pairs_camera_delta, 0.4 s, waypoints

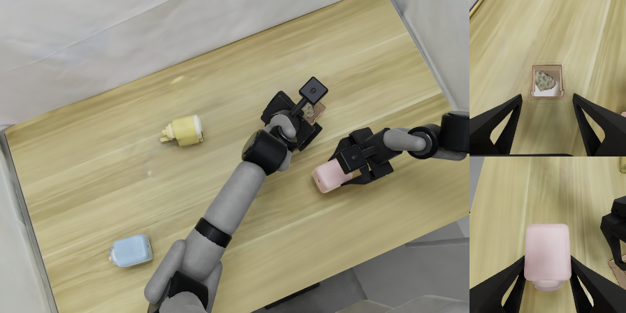R 220 30 890, -57 44 69, -42 -88 21, 53. L 147 -91 943, 47 -27 84, 70 69 -17, 73. Camera 945, 0 -24 -97

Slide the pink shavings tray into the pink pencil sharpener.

R: rotation rx=+0.0 ry=+0.1 rz=+0.0 grip=-5 | L: position x=+5 y=+0 z=+32 rotation rx=+0.1 ry=-0.1 rz=+0.0 grip=+1
